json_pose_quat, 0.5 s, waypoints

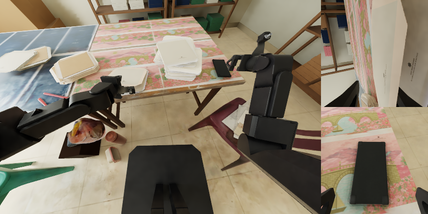R 635 -385 99, 82 -5 -56, -6 -100 0, 99. L 562 226 70, 92 -11 -38, -38 5 -92, 38. Base. Camera 218 24 405, 48 0 -88, -2 -100 -1
{"right": {"position": [0.635, -0.385, 0.099], "rotation": [0.015, 0.884, -0.026, 0.467], "gripper": 0.099}, "left": {"position": [0.562, 0.226, 0.070], "rotation": [0.371, -0.549, 0.624, -0.414], "gripper": 0.038}, "base": [0.000, 0.000, 0.000]}

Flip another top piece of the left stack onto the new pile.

{"right": {"rotation": [0.012, 0.887, -0.024, 0.462], "gripper": 0.100}, "left": {"position": [0.564, 0.224, 0.068], "rotation": [0.345, -0.564, 0.640, -0.392], "gripper": 0.100}}
